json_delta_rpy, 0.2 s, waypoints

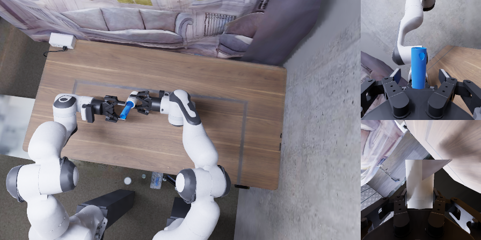R 644 98 175, 0 100 -3, -71 -2 -70, 46. L 573 113 244, -3 -100 -1, -71 2 -70, 75. Camera 348 -203 1426, 18 3 -98, 14 -99 0

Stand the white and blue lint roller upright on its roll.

{"right": {"position": {"x": 1.1, "y": -0.4, "z": 2.2}, "rotation": {"roll": 1.5, "pitch": -0.4, "yaw": -0.2}, "grip": 0.07}, "left": {"position": {"x": 1.9, "y": -1.9, "z": 1.9}, "rotation": {"roll": -0.5, "pitch": 0.0, "yaw": 1.5}}}
